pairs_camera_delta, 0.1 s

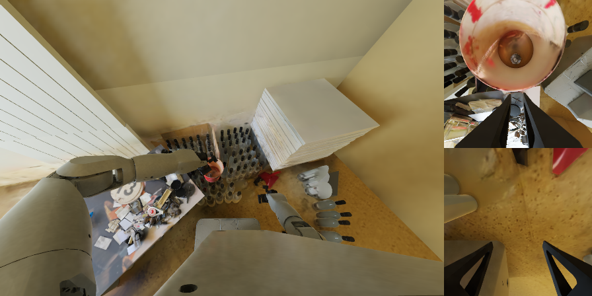R 368 451 1080, -2 51 86, 100 0 2, 89. L -122 162 875, -1 50 87, 60 70 -39, 21. Base. Camera 1003, 1 -51 -86

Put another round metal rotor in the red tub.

R: position x=+0 y=+0 z=+0 grip=-1 | L: position x=-21 y=+30 z=-12 rotation rx=-0.9 ry=-0.9 rz=-0.8 grip=+1 | base forward=+0 left=+0 turn_left=+0.0
